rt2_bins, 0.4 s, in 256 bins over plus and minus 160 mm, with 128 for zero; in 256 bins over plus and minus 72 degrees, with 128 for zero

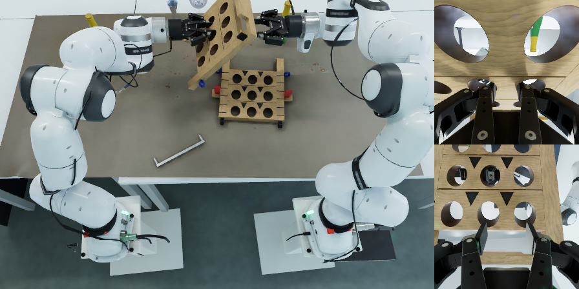R 571 -131 287, -9 99 7, -100 -9 -1, 54. L 622 4 232, 9 -99 -7, 100 9 0, 33. Camera -228 -16 1160, 39 1 -92, -1 -100 -2

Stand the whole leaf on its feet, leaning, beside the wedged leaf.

0 126 139 128 128 128 128 99 128 128 128 128 128 128 255
